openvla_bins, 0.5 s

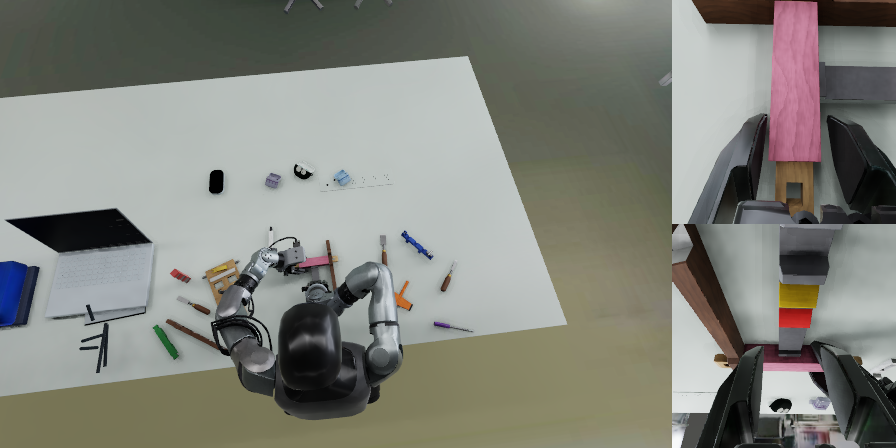R -61 191 1042, -7 -13 99, -99 15 -5, 37. L -105 138 1102, 68 20 70, 13 91 -39, 40. Camera 1083, 0 -38 -93

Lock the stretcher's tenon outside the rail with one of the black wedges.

128 128 128 128 128 128 116 108 119 97 128 123 129 123
